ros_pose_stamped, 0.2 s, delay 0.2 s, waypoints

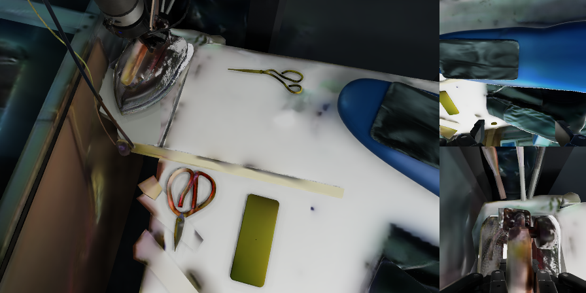R 489 -420 94, -28 -7 -96, -15 99 -3, 30. L 370 368 436, 48 0 -88, 0 100 0, 87. Camera 948 -15 862, -38 -17 -91, -47 88 3
right_pose: {position: {x: 0.4885, y: -0.4203, z: 0.0941}, orientation: {x: 0.073, y: -0.987, z: 0.023, w: 0.143}}
right_gripper: {position: 0.0304}
left_pose: {position: {x: 0.3698, y: 0.3680, z: 0.4355}, orientation: {x: -0.002, y: 0.969, z: 0.002, w: 0.246}}
left_gripper: {position: 0.0875}

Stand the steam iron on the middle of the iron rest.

right_pose: {position: {x: 0.4876, y: -0.4193, z: 0.0867}, orientation: {x: 0.073, y: -0.987, z: 0.023, w: 0.142}}
right_gripper: {position: 0.0181}
left_gripper: {position: 0.0876}
